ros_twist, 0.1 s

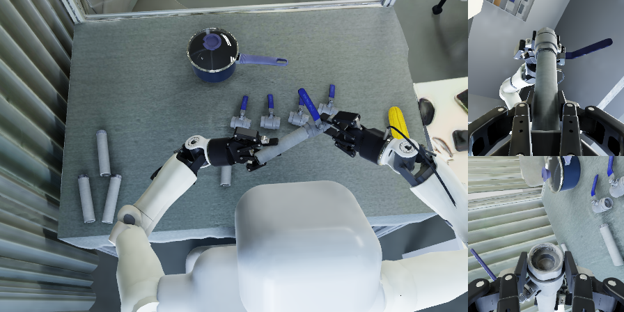R 402 -190 321, 62 70 -35, -32 -18 -93, 43. L 352 -61 311, -11 -93 35, 47 26 84, 33. Camera -6 54 1277, 33 -1 -94, -7 -100 -1

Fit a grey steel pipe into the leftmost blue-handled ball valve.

right_twist: {linear: {x: -0.025, y: -0.033, z: -0.067}, angular: {x: -0.17, y: 0.36, z: -0.15}}
right_gripper: {position: 0.000}
left_twist: {linear: {x: -0.014, y: -0.031, z: -0.066}, angular: {x: 0.32, y: -0.69, z: -0.02}}
left_gripper: {position: 0.000}
